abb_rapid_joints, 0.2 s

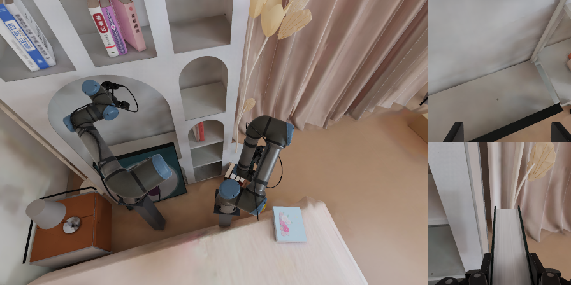R joints -111 -142 -146 69 122 -24, 425 -460 802, 82 25 -51, 30 -95 2, 40. L joints -46 -54 -111 -84 73 40, 373 375 1215, 46 1 -89, 2 -100 0, 88. Camera -476 -264 2142, 57 5 -82, 9 -100 0
T_ROB_R: MoveAbsJ [-110.9,-141.8,-146.5,69.5,122.0,-24.0], vmax, fine, tool0;
T_ROB_R: g_MoveTo 40.4;
T_ROB_L: MoveAbsJ [-45.6,-54.0,-111.0,-84.5,73.1,40.0], vmax, fine, tool0;
T_ROB_L: g_MoveTo 87.6;

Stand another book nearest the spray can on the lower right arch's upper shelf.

T_ROB_R: MoveAbsJ [-106.9,-138.0,-147.7,67.7,121.2,-23.1], vmax, fine, tool0;
T_ROB_R: g_MoveTo 0.0;
